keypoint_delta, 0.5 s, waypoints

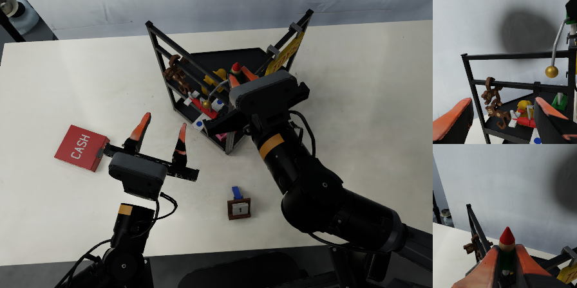R 31 433 255, -37 25 89, 92 1 38, 16. L -96 512 203, 26 0 97, 95 16 -26, 60. Camera 874, -1 95 31, 100 1 0

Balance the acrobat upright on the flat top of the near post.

R501513504508504503496503497 L500500500504501499496499501
